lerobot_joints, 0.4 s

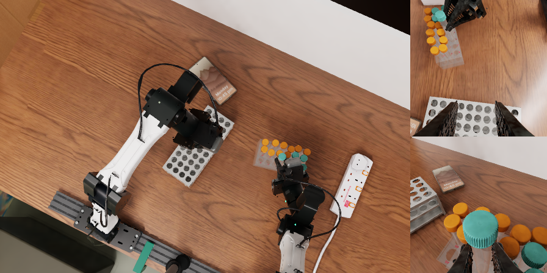R joints 2 94 39 27 -35 -16, 410 -135 140, 70 60 -39, 65 -76 -2, 14. L joints -12 111 119 -92 43 80, 343 64 285, -5 -67 -74, -100 5 2, 32. Camera 159 -11 1470, 16 8 -98, 44 -90 0
{"right_j1.pos": 2.5, "right_j2.pos": 93.7, "right_j3.pos": 38.8, "right_j4.pos": 26.8, "right_j5.pos": -35.1, "right_j6.pos": -16.0, "right_grip.pos": 16, "left_j1.pos": -11.9, "left_j2.pos": 111.4, "left_j3.pos": 118.7, "left_j4.pos": -91.9, "left_j5.pos": 43.3, "left_j6.pos": 80.1, "left_grip.pos": 37}

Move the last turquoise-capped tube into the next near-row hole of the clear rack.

{"right_j1.pos": 2.4, "right_j2.pos": 93.8, "right_j3.pos": 38.8, "right_j4.pos": 26.9, "right_j5.pos": -35.4, "right_j6.pos": -16.1, "right_grip.pos": 14, "left_j1.pos": -11.9, "left_j2.pos": 111.2, "left_j3.pos": 118.8, "left_j4.pos": -91.8, "left_j5.pos": 43.2, "left_j6.pos": 80.1, "left_grip.pos": 36}
